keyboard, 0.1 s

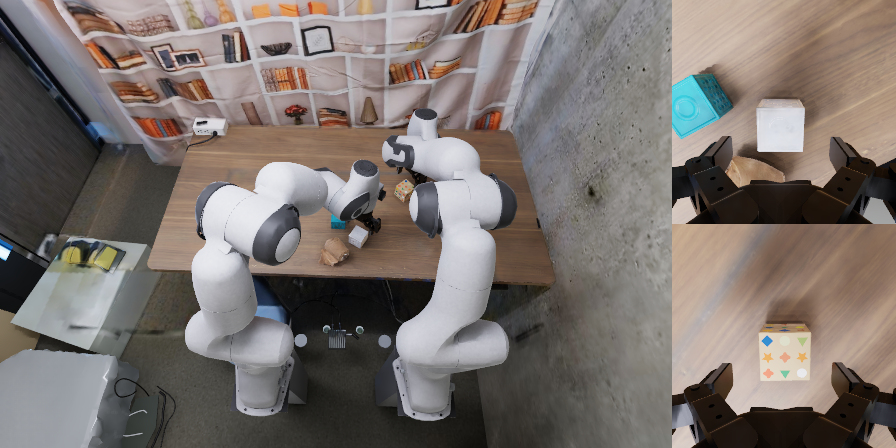R 273 1095 841, 0 100 0, 62 0 -78, 85. L 80 1094 628, 0 100 0, 84 0 -54, 85. Camera 1197, 0 86 50, 100 0 0

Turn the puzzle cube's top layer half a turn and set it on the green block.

L> f9 x14
